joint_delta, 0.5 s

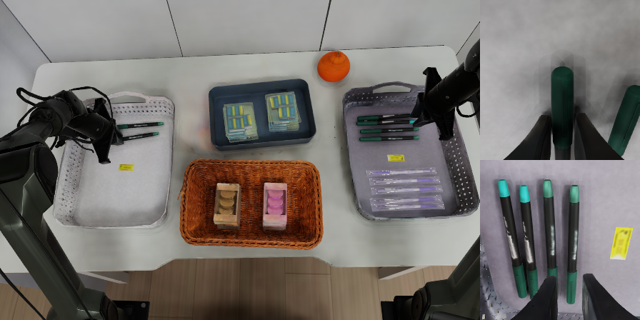R joints -14 119 -91 11 66 70, 410 -376 107, 5 16 -99, -100 0 -5, 15. L joints 13 126 -83 -14 42 -74, 442 358 19, 17 -14 -97, 98 12 15, 14. Camera -2 1 864, 40 4 -92, -3 -100 -6

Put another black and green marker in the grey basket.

R500500500500500500501 L500469485511544485490
